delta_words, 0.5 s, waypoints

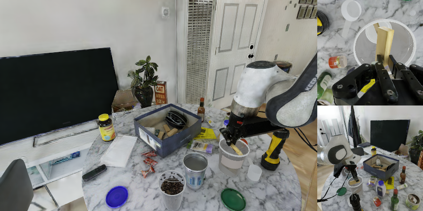R 288 445 505, -2 99 16, -98 2 -20, 18. Camera 591, -2 45 89, 100 5 0

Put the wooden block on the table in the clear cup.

R right 3 down 37 tipleft 1 open 15
